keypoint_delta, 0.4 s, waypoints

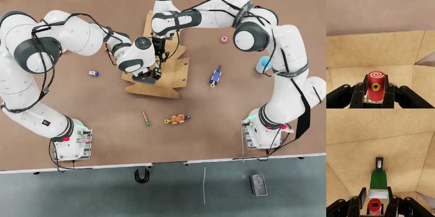R -57 1078 618, -13 84 -52, 97 1 -24, 46. L -89 1083 527, 1 100 0, -97 1 23, 34. Camera 1139, -1 95 31, 100 1 0

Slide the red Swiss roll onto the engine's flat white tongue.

R500500501498500501507499499 L513504505499499499490501498
